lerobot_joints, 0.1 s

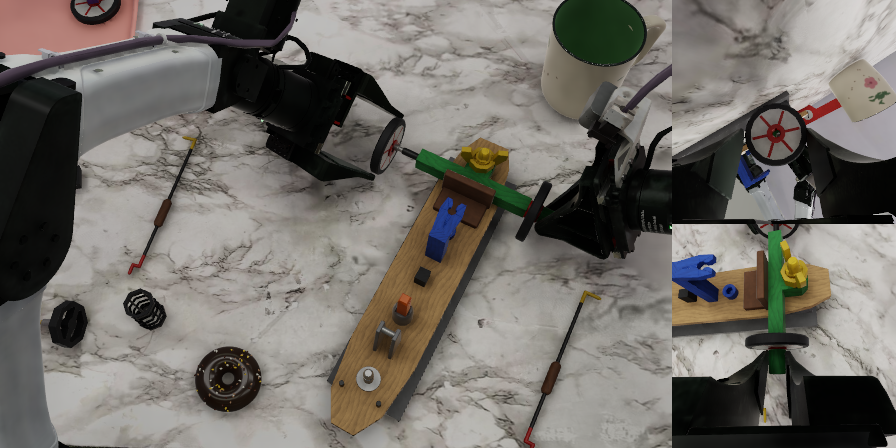R joints 2 88 37 -3 -53 -39, 300 -179 67, 34 80 -49, 87 -46 -15, 18. L joints -25 124 83 -23 32 -85, 393 5 58, 14 -64 -76, 77 -41 49, 67. Camera 1 -1 697, 41 6 -91, 4 -100 -5
{"right_j1.pos": 2.4, "right_j2.pos": 88.0, "right_j3.pos": 36.6, "right_j4.pos": -3.0, "right_j5.pos": -52.6, "right_j6.pos": -38.7, "right_grip.pos": 21, "left_j1.pos": -25.0, "left_j2.pos": 123.8, "left_j3.pos": 83.4, "left_j4.pos": -22.9, "left_j5.pos": 32.2, "left_j6.pos": -84.9, "left_grip.pos": 77}

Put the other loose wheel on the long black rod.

{"right_j1.pos": 2.4, "right_j2.pos": 88.0, "right_j3.pos": 36.6, "right_j4.pos": -3.0, "right_j5.pos": -52.6, "right_j6.pos": -38.7, "right_grip.pos": 5, "left_j1.pos": -25.4, "left_j2.pos": 123.7, "left_j3.pos": 83.9, "left_j4.pos": -22.8, "left_j5.pos": 33.1, "left_j6.pos": -84.7, "left_grip.pos": 63}
